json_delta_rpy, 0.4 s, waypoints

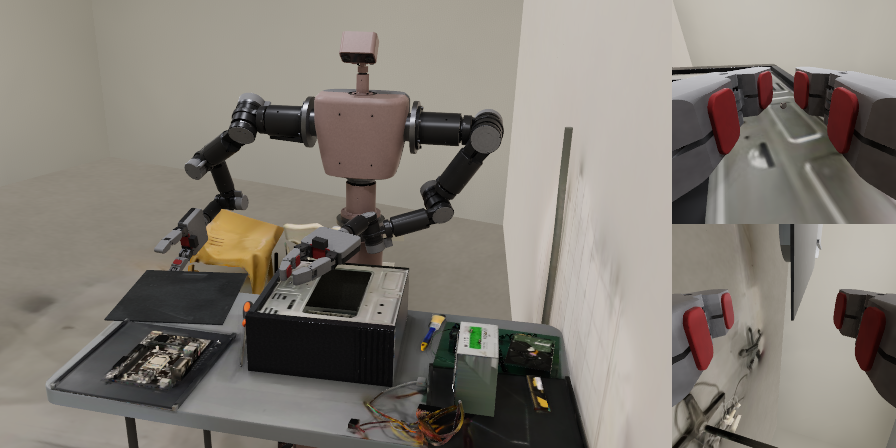R 199 -644 4, 96 -9 -25, 25 -2 97, 106. L 539 -82 174, 94 -32 -11, -32 -95 1, 29. Camera 2072 432 912, -91 -23 -34, -24 97 0

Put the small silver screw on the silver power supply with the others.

{"right": {"position": {"x": 0.3, "y": -0.6, "z": 0.9}, "rotation": {"roll": -0.1, "pitch": 0.0, "yaw": 0.0}}, "left": {"position": {"x": 0.0, "y": 0.0, "z": -4.0}, "rotation": {"roll": 0.4, "pitch": 0.1, "yaw": 0.0}, "grip": 0.23}}
